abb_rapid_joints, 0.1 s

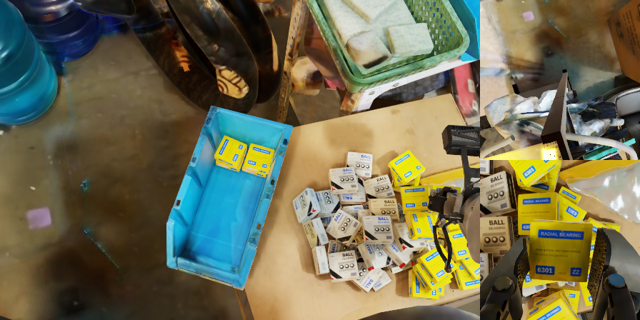R joints 53 -64 -101 -126 82 9 -26, 357 -373 134, 46 -15 -88, -32 -95 -1, 47. L joints 117 15 -147 -106 -14 11 -72, 461 341 474, 54 -14 -83, -29 -96 -3, 121. Camera 186 27 1016, 34 -9 -94, -26 -96 0
T_ROB_R: MoveAbsJ [52.5,-63.7,-100.9,-126.2,82.0,9.5,-25.6], vmax, fine, tool0;
T_ROB_R: g_MoveTo 47.1;
T_ROB_L: MoveAbsJ [116.7,14.6,-147.2,-106.2,-14.3,11.4,-71.6], vmax, fine, tool0;
T_ROB_L: g_MoveTo 120.6;

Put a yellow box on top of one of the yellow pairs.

T_ROB_R: MoveAbsJ [50.1,-66.1,-93.2,-124.9,88.7,13.8,-26.7], vmax, fine, tool0;
T_ROB_R: g_MoveTo 2.3;
